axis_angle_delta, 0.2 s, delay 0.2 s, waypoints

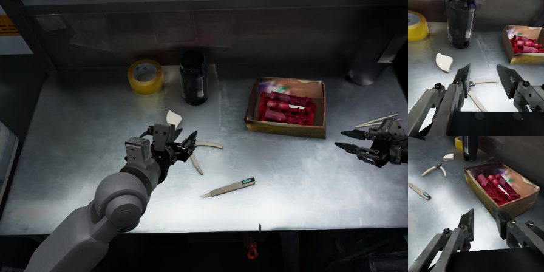R 548 -318 138, 53 63 -57, 82 -55 14, 33. L 572 70 131, 79 -35 -50, -29 -94 19, 42. Camera 152 3 851, 49 3 -87, 2 -100 -3

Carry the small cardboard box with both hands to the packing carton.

right position: 2.5 0.0 -1.5; rotation: -0.48 0.31 0.82 9.1; gripper: 3.3
left position: 3.1 -5.0 -1.0; rotation: -0.04 0.97 -0.23 2.0; gripper: 4.1
